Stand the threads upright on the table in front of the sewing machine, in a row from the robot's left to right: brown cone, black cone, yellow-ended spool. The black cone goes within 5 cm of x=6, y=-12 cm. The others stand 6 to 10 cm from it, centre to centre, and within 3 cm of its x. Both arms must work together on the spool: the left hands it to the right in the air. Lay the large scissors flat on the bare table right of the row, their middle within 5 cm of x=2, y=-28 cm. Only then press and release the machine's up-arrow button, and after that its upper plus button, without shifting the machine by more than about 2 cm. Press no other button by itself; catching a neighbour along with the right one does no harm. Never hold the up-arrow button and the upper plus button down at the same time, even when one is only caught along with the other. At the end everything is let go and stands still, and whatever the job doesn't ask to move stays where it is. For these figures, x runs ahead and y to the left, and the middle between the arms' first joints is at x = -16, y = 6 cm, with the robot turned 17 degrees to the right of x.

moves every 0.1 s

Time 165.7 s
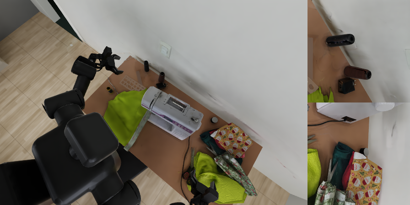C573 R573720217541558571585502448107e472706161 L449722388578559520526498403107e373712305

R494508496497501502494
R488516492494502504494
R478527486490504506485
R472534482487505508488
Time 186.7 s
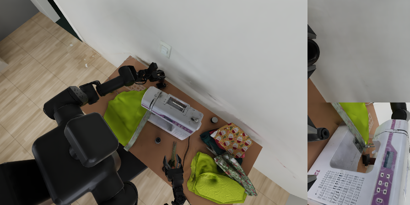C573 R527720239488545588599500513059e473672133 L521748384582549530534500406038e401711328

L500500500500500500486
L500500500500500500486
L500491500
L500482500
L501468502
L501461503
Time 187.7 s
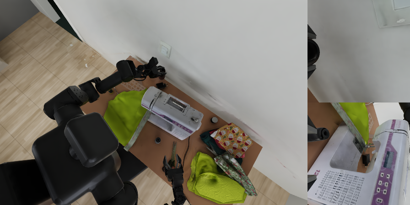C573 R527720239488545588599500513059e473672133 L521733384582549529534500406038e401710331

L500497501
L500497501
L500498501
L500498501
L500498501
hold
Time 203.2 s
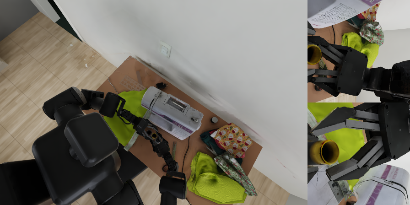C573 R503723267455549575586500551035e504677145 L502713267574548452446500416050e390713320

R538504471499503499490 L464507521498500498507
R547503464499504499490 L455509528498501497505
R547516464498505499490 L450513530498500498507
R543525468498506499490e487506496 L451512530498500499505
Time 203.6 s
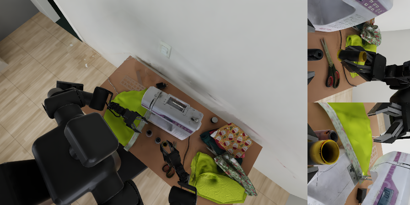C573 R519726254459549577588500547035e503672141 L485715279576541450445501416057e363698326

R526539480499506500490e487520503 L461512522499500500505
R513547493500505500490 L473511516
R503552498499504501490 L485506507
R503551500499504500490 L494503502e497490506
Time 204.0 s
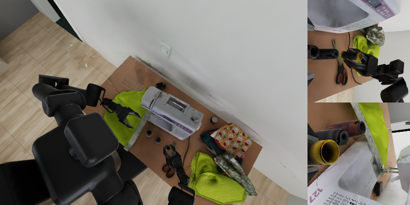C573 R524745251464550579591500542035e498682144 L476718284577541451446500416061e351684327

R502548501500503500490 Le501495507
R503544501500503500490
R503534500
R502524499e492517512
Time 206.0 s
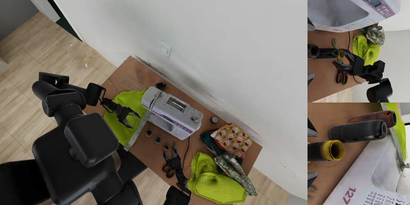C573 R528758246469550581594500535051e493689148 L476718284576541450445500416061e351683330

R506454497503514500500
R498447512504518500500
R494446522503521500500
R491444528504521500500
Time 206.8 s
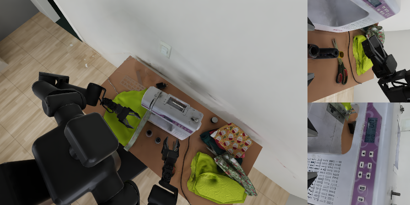C573 R530717264524542587596499474049e477685141 L476718284576541450445500416061e351683330

R497463529505514499482
R498472525504511499465
R497475524504510500473
R499481518503507500474
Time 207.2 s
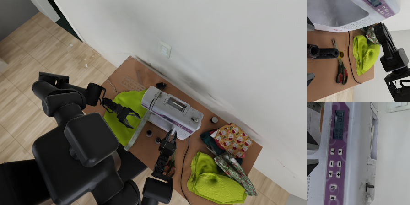C573 R530707273540539583590499457010e478696150 L476718284576541450445500416061e351683330

R498485515503504500485
R499493508502502500495
R497496504e503501501
R498498501
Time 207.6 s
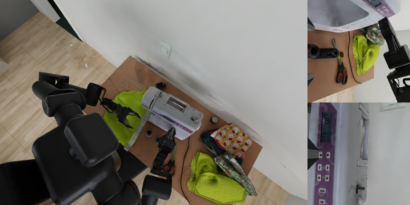C573 R530704276542537583589500455000e479699153 L476718284576541450445500416061e351683330

hold
hold
hold
R502502505
R505504510
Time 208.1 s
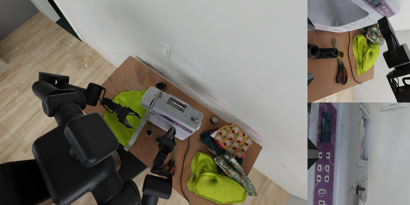C573 R531705277542538583589500455000e480700154 L476718284576541450445500416061e351683330

R507504512
R507503513
R505502510
R503501507
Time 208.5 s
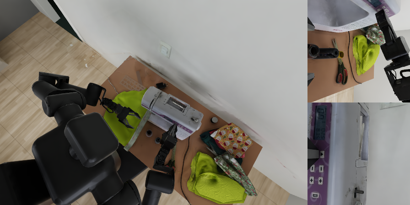C573 R533706281542538583589500455000e483702158 L476718284576541450445500416061e351683330

R502501504
R502501504
R501501504e507499501
R501501504e508498501
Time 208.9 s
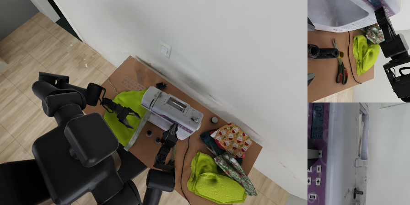C573 R534707282542537583589500454000e485703159 L476718284576541450445500416061e351683330

R500500502
hold
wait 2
R498499497
R495497493
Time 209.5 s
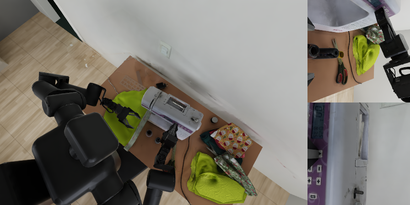C573 R533707281542538583589500454000e485702158 L476718284576541450445500416061e351683330

R503497487
R513497484
R522500486
R525502490
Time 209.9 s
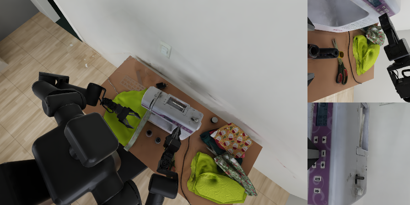C573 R539706276542537583589501455000e485699154 L476718284576541450445500416061e351683330

R516502497
R508500502
R502500504
R501501504
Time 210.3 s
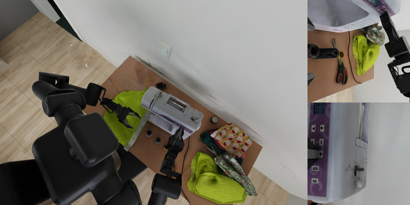C573 R542706276542537583589500455000e487699155 L476718284576541450445500416061e351683330

R501501504
R502501504
R501501502
hold
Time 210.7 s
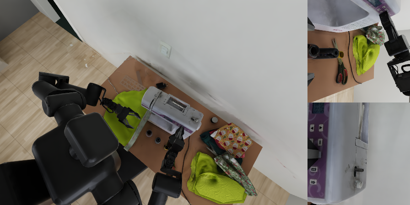C573 R542707277542537583589500455000e487699155 L476718284576541450445500416061e351683330

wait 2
R498499497
R496497492
R492494487500501500514
R490494484500501500511
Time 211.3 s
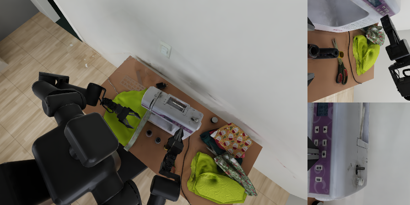C573 R540705273543538582589500454006e483697152 L476718284576541450445500416061e351683330

R486492478500500500528
R483491473500500500521
R486493477500500500523
R489495482500500501513
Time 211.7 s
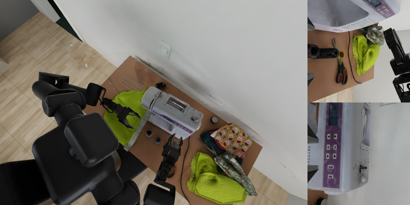C573 R535702264543537582589500454035e475690144 L476718284576541450445500416061e351683330

R495497491500500500507e493488490
R498499497e501493495
hold
hold
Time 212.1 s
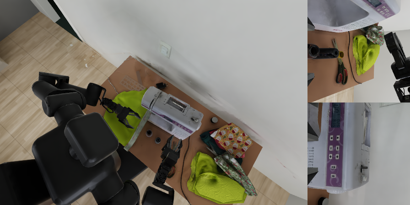C573 R534702263543537582589500454039e473688142 L476718284576541450445500416061e351683330

hold
hold
hold
hold
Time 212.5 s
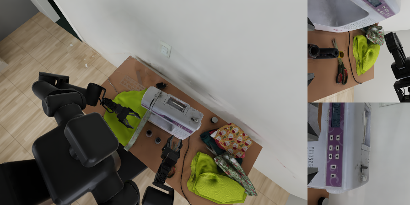C573 R534702263543537582589500454039e473688142 L476718284576541450445500416061e351683330

hold
hold
hold
hold
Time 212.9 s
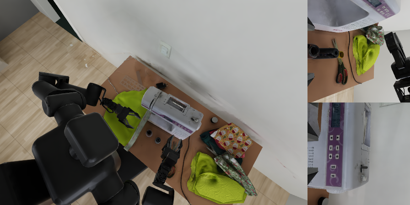C573 R534702263543537582589500454039e473688142 L476718284576541450445500416061e351683330

hold
hold
hold
hold
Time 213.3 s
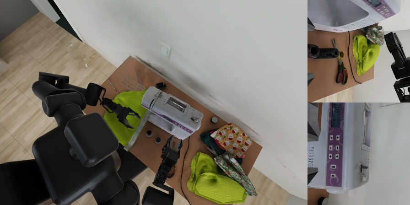C573 R534702263543537582589500454039e473687142 L476718284576541450445500416061e351683330

done
